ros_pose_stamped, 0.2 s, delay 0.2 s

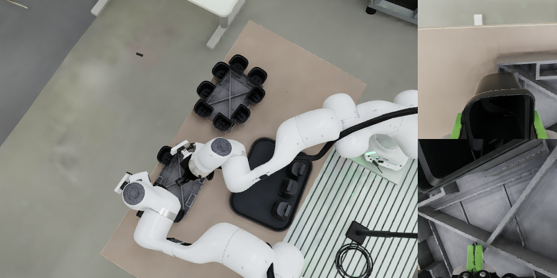R 643 205 40, 25 46 -85, -30 -80 -52, 1. L 693 325 79, -2 0 -100, 4 -100 0, 63. Camera 465 289 1528, 11 -19 -97, -86 -51 0
right_pose: {position: {x: 0.6429, y: 0.2046, z: 0.0400}, orientation: {x: -0.945, y: 0.183, z: -0.082, w: 0.259}}
right_gripper: {position: 0.0005}
left_pose: {position: {x: 0.6931, y: 0.3245, z: 0.0794}, orientation: {x: 1.000, y: 0.022, z: -0.010, w: 0.001}}
left_gripper: {position: 0.0626}

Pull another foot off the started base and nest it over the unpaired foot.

right_pose: {position: {x: 0.6386, y: 0.2024, z: 0.0241}, orientation: {x: -0.948, y: 0.182, z: -0.076, w: 0.250}}
right_gripper: {position: 0.0002}
left_pose: {position: {x: 0.6927, y: 0.3249, z: 0.0984}, orientation: {x: 1.000, y: 0.022, z: -0.011, w: 0.001}}
left_gripper: {position: 0.0221}
